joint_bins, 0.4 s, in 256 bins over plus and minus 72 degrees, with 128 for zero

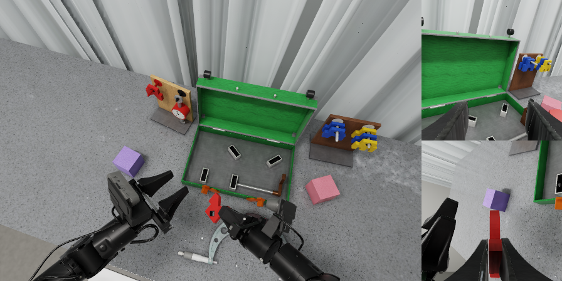R joints 32 78 -67 53 29 10, 285 15 222, 43 82 -39, 20 -51 -84, 9. L joints -26 61 -39 30 -14 -44, 309 141 234, 84 -53 -7, -51 -83 22, 51. Camera 156 12 807, 43 13 -89, 29 -96 0

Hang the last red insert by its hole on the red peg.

125 139 123 134 126 172 0 139 144 120 142 114 97 132
